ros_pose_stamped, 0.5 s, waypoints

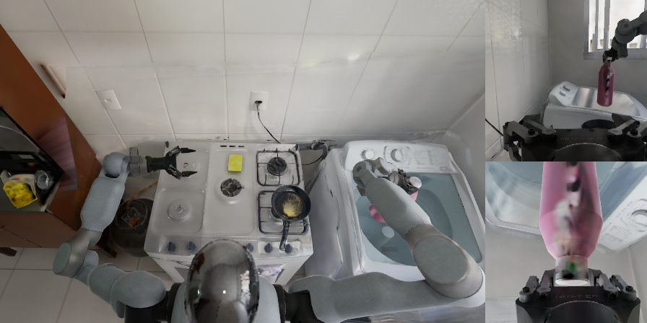R 415 -677 334, 22 -83 -52, 97 24 2, 45. L 512 146 312, 17 -98 -9, -99 -17 0, 102. Camera -85 -27 1190, 56 -1 -83, 1 -100 2
right_pose: {position: {x: 0.4146, y: -0.6768, z: 0.3336}, orientation: {x: 0.540, y: 0.683, z: -0.295, w: 0.393}}
right_gripper: {position: 0.0454}
left_pose: {position: {x: 0.5116, y: 0.1456, z: 0.3117}, orientation: {x: 0.564, y: -0.475, z: 0.518, w: 0.434}}
left_gripper: {position: 0.1016}

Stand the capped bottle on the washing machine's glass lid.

right_pose: {position: {x: 0.3962, y: -0.6763, z: 0.3236}, orientation: {x: 0.550, y: 0.673, z: -0.278, w: 0.409}}
right_gripper: {position: 0.0000}
left_pose: {position: {x: 0.5116, y: 0.1455, z: 0.3116}, orientation: {x: 0.564, y: -0.475, z: 0.518, w: 0.433}}
left_gripper: {position: 0.1018}
